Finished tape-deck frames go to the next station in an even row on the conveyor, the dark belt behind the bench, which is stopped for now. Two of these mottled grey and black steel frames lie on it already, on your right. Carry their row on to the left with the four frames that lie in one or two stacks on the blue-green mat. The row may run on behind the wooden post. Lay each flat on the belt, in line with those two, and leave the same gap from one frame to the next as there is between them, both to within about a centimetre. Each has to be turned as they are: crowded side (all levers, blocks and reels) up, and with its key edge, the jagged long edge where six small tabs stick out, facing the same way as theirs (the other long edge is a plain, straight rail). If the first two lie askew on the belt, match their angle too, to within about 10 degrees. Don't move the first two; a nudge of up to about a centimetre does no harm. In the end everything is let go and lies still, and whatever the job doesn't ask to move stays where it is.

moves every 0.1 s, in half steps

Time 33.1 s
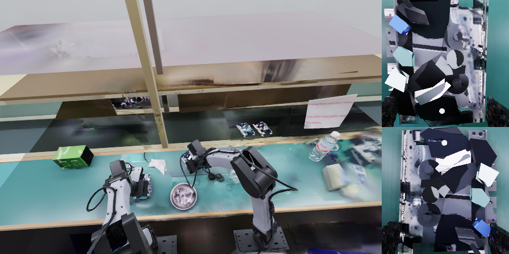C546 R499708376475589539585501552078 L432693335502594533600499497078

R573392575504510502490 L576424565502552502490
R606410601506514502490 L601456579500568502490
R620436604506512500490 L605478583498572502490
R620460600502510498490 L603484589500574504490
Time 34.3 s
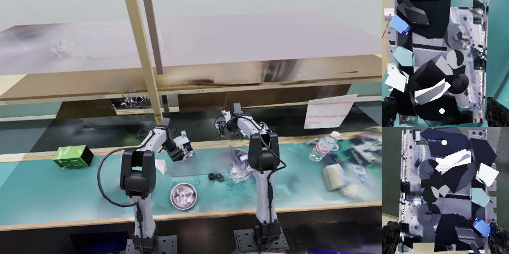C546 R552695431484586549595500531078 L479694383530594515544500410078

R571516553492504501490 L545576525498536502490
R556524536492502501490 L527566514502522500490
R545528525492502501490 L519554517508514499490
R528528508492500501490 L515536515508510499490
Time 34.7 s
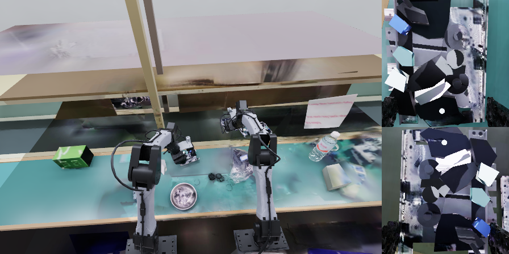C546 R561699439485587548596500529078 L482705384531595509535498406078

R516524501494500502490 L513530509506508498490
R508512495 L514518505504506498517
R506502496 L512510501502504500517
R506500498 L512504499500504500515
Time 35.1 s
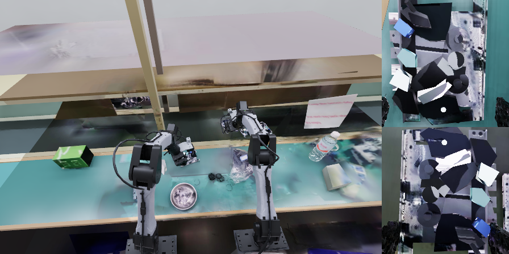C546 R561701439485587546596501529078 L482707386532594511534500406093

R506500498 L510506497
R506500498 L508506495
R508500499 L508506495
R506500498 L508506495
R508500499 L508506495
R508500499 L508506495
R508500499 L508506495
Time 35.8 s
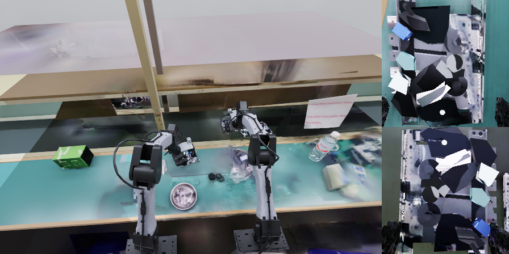C546 R561701439485587546596501529078 L483708385532594511533500406093

R508500499 L504492496
R508500499 L500476498
R508500499 L490436493500496502500
R506500498 L485400487502492502500
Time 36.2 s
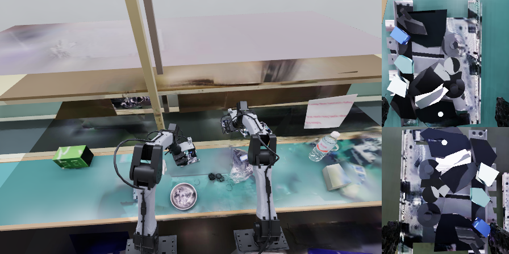C546 R562701439485587546596501529078 L483706385532594510532499405093

R506500498 L455380459504472504500
R504500498 L426362435508452504500
R504500498 L398386409510432507500
L376426398508418506500
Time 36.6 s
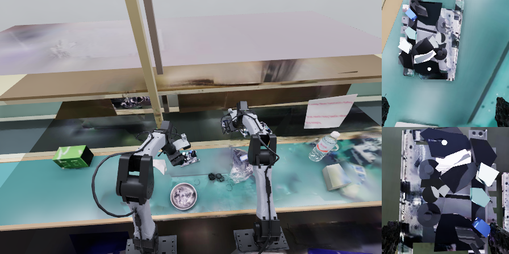C546 R562701439485587546596501529078 L478691377531594518545502411093

R504500498 L370464396508412504500
R504500498 L372478408514410503500
R504500498 L373474420522410499500
L374468426528410498500
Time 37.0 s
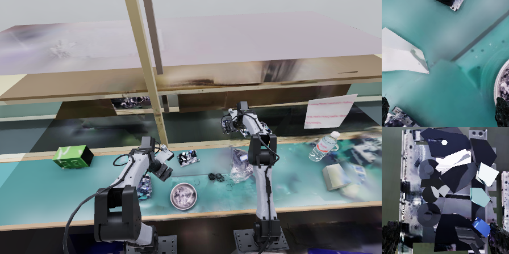C546 R562701438485588546596502529078 L457689354520593530581502441093

L376472428530412494500
L380480426531416492500
L394494433531426490500
L412502440529438488500
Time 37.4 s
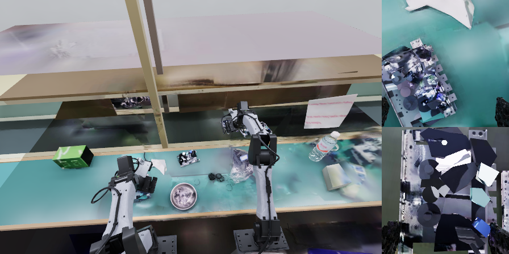C546 R562702438485588546596502529078 L440689341508589545597503476093

L436512460527456490500
L451518477523468491500
L472516494520482497500
L482508507518490501500
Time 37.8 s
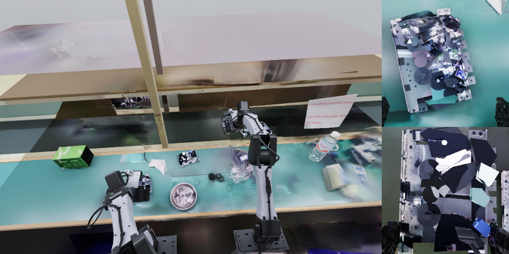C546 R562702438485588546596502529078 L433696333504586551600496498093

L487494513516496505500
L485484515516496507500
L485482513514496507500
L487486509510494507500
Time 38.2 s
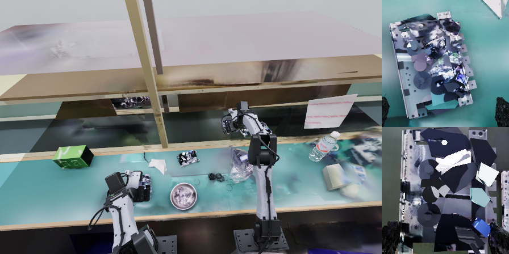C546 R562702438485588546596502529078 L433696334504584554600497497093

L488486507510494507500
L488488505508494504500
L488488505508494504500
L488486505508494504500
L488488505508494504500
L488486505508494504500
L488486505508494504500
L488488505508496504500
L488486505508496504500
L488486505508494504500
L490488505508494504500
L490488505508494506500
L490488505508496506500
L488488505508494506500
L486488503508494506500
L488488503508494506500
L488488505508494506500
L490488505508496506500
L488488505508494506500
L488488503508494506500
L488488503508494506500
R500514504498500498490 L488490505504490506500
R500528506496498498490 L487492509498488504500
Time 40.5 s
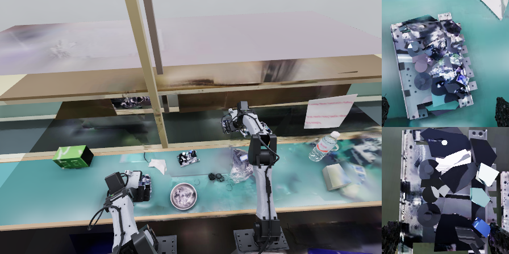C546 R562701439485587546596501529078 L433696334504584554600496498093

R500548504 L483496513486476505500
R498566498492498497490 L479502519474468504500
R498560496494500498490 L473502520472462506500
R498552498 L469508516470456506500
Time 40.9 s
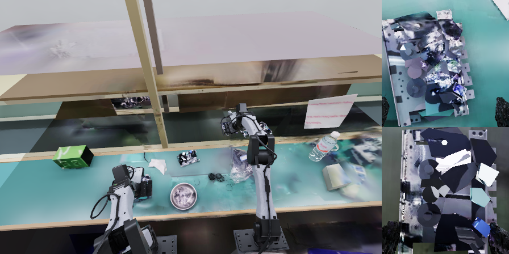C546 R562708439485589543596502529078 L434699337503591542600494505093

R498536500 L470518504477462509500
R498526500 L472524498483470509500
R498524500 L472516496493476510500
R498524498 L476512500497482510500
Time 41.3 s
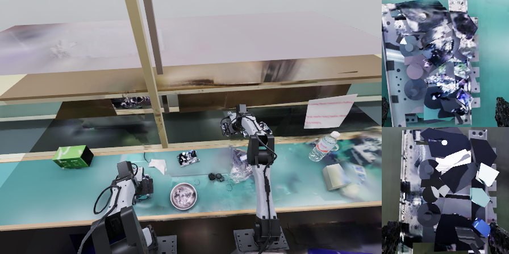C546 R562709439485589544596502529078 L433702338500594534599495515093

R498522498 L478510499497486510500
R498522496 L480510499499488510500
R498522496 L480508499499490508500
R498524496 L480508499499490508500
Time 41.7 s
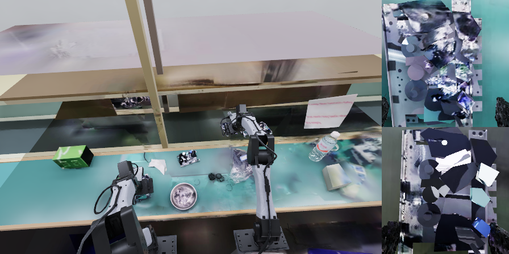C546 R562709439485589544596502529078 L433702338499594534598495517093

R498522496 L480508499499490508500
R498522496 L480508497499490508500
R498522496 L480508499499490508500
R498520498 L480508497499490508500
R498520498 L480508497499490508500
R498520498 L480508497499492508500
R498520498 L480508499499492508500
R498520498 L482508497499492508500
R498520498 L482508499499492508500
R500518496 L482508499499492508500
R500514498 L480508497499492508500
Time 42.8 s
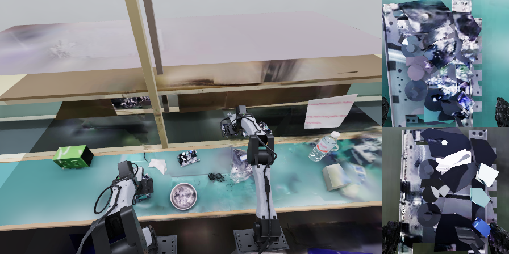C546 R562711439485589543596502529078 L433702338499594534598495517093

R502506500 L480508497499492508500
L480508499499492508500
R504502500 L482508499499492508500
L482508499499492508500
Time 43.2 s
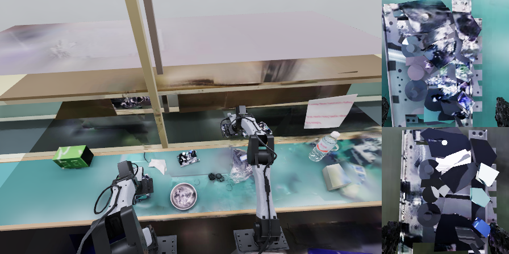C546 R562711439485589544596502529078 L433702338499594534598495517093

L482508499499492508500
L480508497499492508500
R502502500500500500517 L480492497499492508500
R502502500500500500517 L482474497499492508500
R500500500500500500515 L474468492499492508500
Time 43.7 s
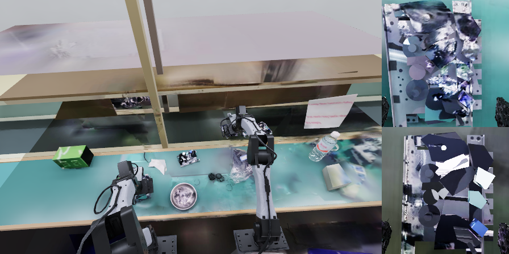C546 R562711439485588544596502529093 L433702338499594534598495517093

L467464488499492508500
R498504496 L469476488499492508500
R500504494 L474490492501494510500
R500490494 L480502497501496510500
